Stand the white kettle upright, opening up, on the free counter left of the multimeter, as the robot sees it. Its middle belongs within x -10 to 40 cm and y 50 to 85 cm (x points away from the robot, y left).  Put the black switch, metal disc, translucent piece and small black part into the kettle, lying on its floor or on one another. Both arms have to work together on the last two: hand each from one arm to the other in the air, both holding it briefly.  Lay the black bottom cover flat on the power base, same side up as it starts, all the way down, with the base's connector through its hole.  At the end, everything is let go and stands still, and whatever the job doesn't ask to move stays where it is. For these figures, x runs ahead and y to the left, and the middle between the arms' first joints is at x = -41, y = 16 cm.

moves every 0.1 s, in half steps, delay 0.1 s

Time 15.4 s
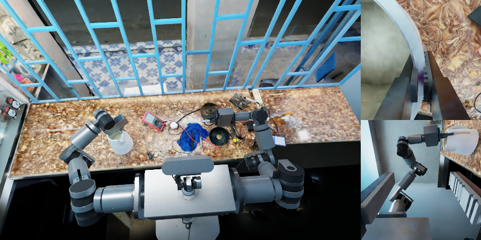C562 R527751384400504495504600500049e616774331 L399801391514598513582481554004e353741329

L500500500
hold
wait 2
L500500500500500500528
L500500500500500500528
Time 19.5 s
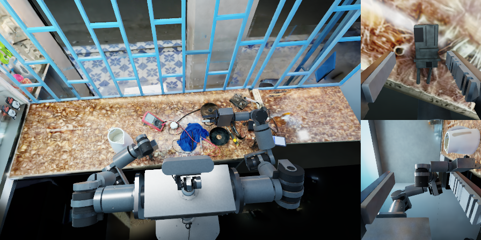C562 R527751384400504495504600500049e616774331 L440830356499600499586501550045e396778318

hold
L504506506500494500500
L505512510498488500500
L504518506500494500500
L502520502
L500518500
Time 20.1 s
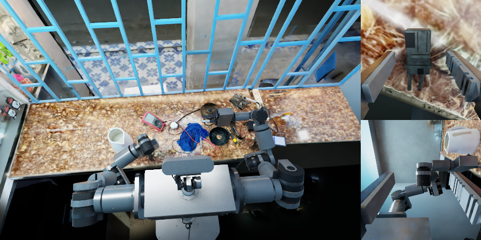C562 R527751384400504495504600500049e616774331 L441832358500600500584500554045e397778318

L500514500
L500506500500500500460
L500500500500500500460
L500500500500500500476
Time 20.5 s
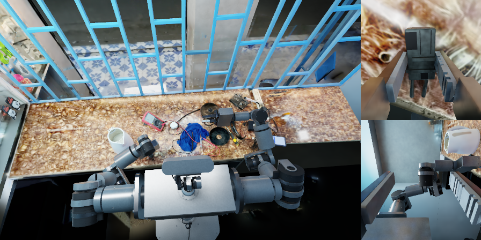C562 R527751384400504495504600500049e616774331 L442834358500600500584500554024e397779317

L500500500500500500477
L500500500500500500477
L500488500
L500476500
L500452500
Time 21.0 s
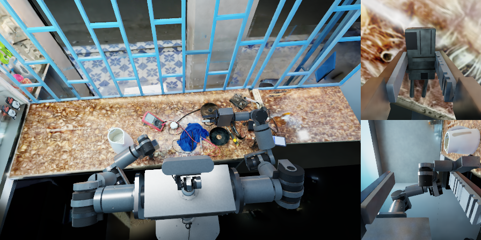C562 R527751384400504495504600500048e616774331 L441833358499600500584501554024e397778317

L500432500
L481418511500516500490
L461410520500532500490
L446414525500534500490e440438559
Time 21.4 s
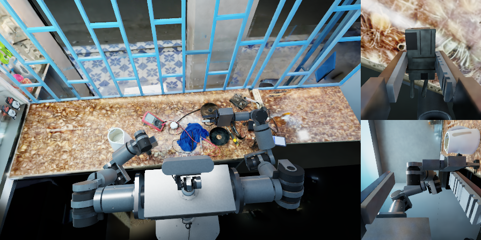C562 R527751384400504495504600500048e616774331 L439818359500600500589500546024e396773323

L438420528500534500490e424428558
L430424534500536502490
L430428534500536500490
L428430534502518500490e426424528
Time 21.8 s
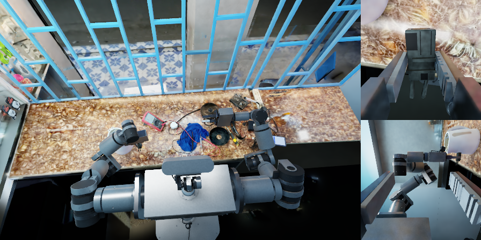C562 R527751384400504495504600500048e616774331 L425800366500600499598500520024e383760333

L428432534e424418524
L426430536500516500490
L428430536500532500490
L459462520500518500490e462448504
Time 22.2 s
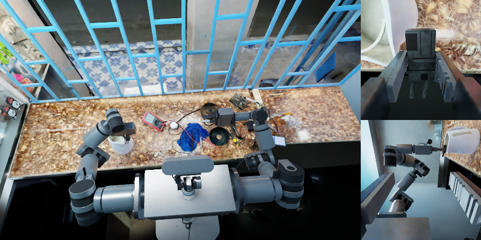C562 R527751384400504495504600500048e616774331 L410785373500600499600500505024e369745338

L492492504e482476501
hold
hold
hold
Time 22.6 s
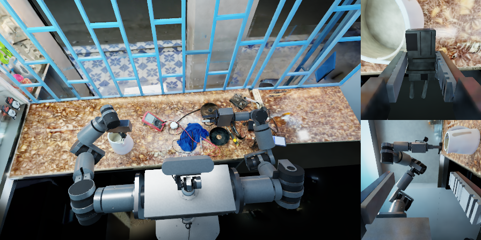C562 R527751384400504495504600500048e616774331 L406782375500600499600500501024e365739338

L498500502e498500500
L494500504500508500490e496498500
L490502505500516500490e492496498
L484502507500522500490e488494497
L479502509500528500490e486492495
L477504513500532500490e486490495
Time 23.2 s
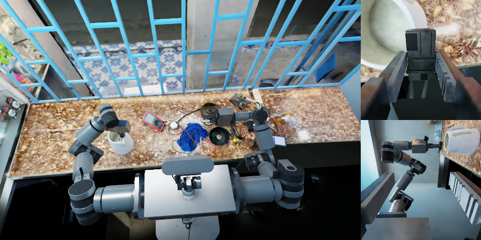C562 R527751384400504495504600500048e616774331 L403783376500600499599500486024e363738337

L475504513500536500490e484490495
L473502512500536500490e484488495
L471502512500534500490e484488495
L473502512500534500490e484488495
